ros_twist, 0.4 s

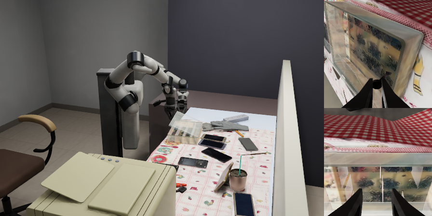R 287 -18 115, 6 -2 -100, 22 97 0, 30. L 355 98 88, -6 -75 -66, 5 65 -76, 9. Base. Camera 269 -1808 829, -2 94 -34, 100 2 0

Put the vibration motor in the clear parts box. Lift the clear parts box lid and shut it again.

right_twist: {linear: {x: 0.001, y: -0.001, z: 0.001}, angular: {x: 0.00, y: 0.00, z: 0.00}}
right_gripper: {position: 0.015}
left_twist: {linear: {x: -0.033, y: -0.016, z: -0.023}, angular: {x: -0.12, y: 0.01, z: -0.02}}
left_gripper: {position: 0.000}
cmd_vel: {linear: {x: 0.000, y: 0.000}, angular: {z: 0.000}}
